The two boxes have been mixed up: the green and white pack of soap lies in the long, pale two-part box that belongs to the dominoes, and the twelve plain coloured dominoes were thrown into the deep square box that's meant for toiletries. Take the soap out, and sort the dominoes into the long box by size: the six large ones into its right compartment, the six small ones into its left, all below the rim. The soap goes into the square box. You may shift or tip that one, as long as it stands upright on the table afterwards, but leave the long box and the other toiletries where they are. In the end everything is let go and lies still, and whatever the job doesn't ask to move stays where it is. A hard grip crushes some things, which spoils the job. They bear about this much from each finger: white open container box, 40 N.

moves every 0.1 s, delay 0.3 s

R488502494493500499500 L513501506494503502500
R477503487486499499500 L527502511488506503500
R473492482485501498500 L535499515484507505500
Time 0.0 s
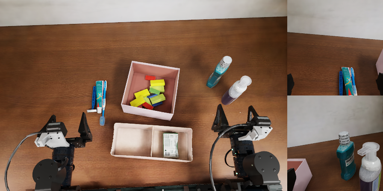C568 R566646302499506600599514500096 L438651296494511599599492507095

R482479481488507499500 L531484517488505506500
R487483482486512500495 L528480519490503506491
R490486483486514501495 L529481520489503505491
R488484485488515503492 L532484520488504504488
R484483486489514506495 L533485521488505503492
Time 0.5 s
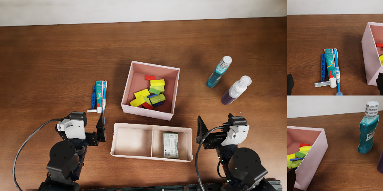C568 R550654295487535593599507511095 L452658300508535593600498493093

R479483486489513508493 L535486521488505503489
R474485486488512510495 L538486521488506502492
R469488485487510511493 L540486521488507502488
R466492483486509511495 L540486522488507501492
R464496479483507510494 L543487522488508501489
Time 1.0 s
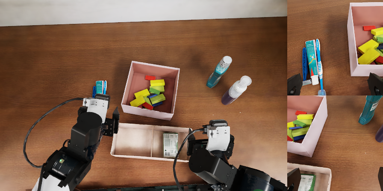C568 R542656285499562579600496505084 L466659306512560579598504482074

R463499477481506509500 L545489522487509500492
R472498484487504509500 L534488516492506498500
R474499484487503508500 L532489515493506498500
R476497484487502506500 L531490513493506499500
R474497484487501505500 L533491515493506499500
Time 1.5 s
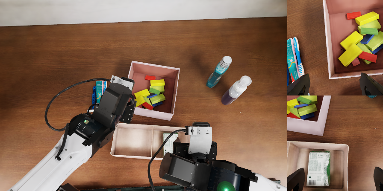C568 R531657278504579562600496499075 L480661313514578561595506471058

R480497488491501505500 L525491510496505498500
R482497489493501504500 L522490509497504497500
R483496490494501503500 L521490509496504498500
R483495491494501503500 L522491510496504498500
R485495493495501504500 L520492509497504498500
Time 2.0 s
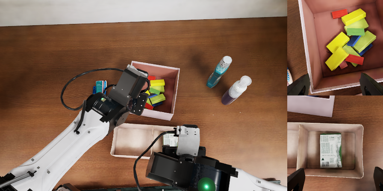C568 R525659273504587549600497497075 L488661316515585551593505465058

R486494494495500504500 L518492507498504498500
R486495494496500503500 L518491507498504498500
R486495494496500503500 L518492507498504499500
R487495494496500502500 L518492508498503499500
R489494495497500503500 L514492507500503498500
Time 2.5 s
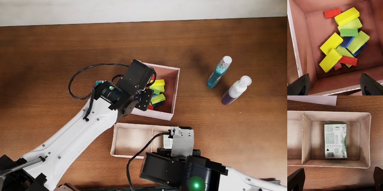C568 R521660270504591541600497497075 L493661318515588544592503462058

R491493497499500503500 L511492506501502498500
R492492499500500503500 L509492504502502498500
R492492500501500503500 L509492505502502498500
R492492500501500503500 L509492504502502498500
R493492500 L509492504502502498500
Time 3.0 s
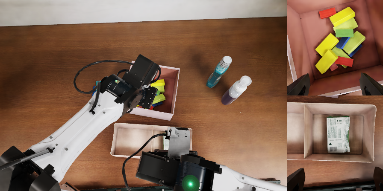C568 R519661268504593536600497497075 L495662319516590540592502460058

R495494500 L507493504
R497497500 L505496503
L503498502
L501500501
hold
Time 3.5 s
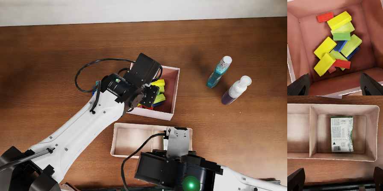C568 R518660267502593536600499497075 L497660320517590541591501459058

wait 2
R502509510497500500500 L499505502496505503495
R505519519494500500500 L498511504492511505495
R508528524492499499500 L496516505489516507495
R513537521489497496500 L494518505487518508500
R513541517488495496500 L493517506488519508500
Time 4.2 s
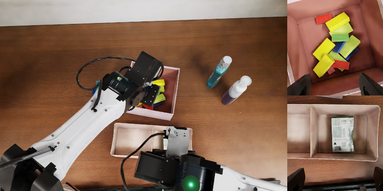C568 R517660269501593536600501496075 L498660320518591539590501456054

R512542515487494497500 L494516507488519507500
R512544508487494497500 L494516506488520507495
R511546502487494498500 L494517506488519507495
R510547495490495498500 L493517506489520506495
R509545490493496498500 L493517505488519506500
